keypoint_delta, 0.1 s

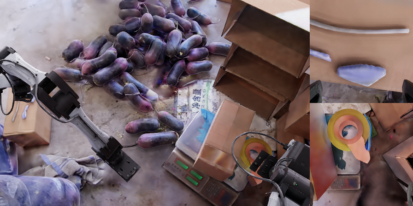R 369 853 163, 24 92 31, 80 0 -60, 98. L -526 991 514, -15 99 -1, -26 -3 96, 87. Camera 1213, 0 91 42, 100 0 0

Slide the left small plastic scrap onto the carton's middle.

R500500500496500502504500497 L498526506501506492513496486
